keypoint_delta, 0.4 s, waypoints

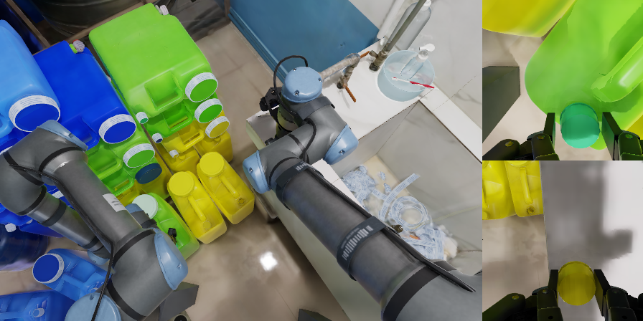R 112 818 346, 0 100 0, 86 0 51, 33. L -315 1339 106, -1 100 0, 17 0 99, 43. Camera 877, -2 94 35, 100 2 0

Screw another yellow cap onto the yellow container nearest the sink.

R455496466530500516471500486 L500500501495500456507500541
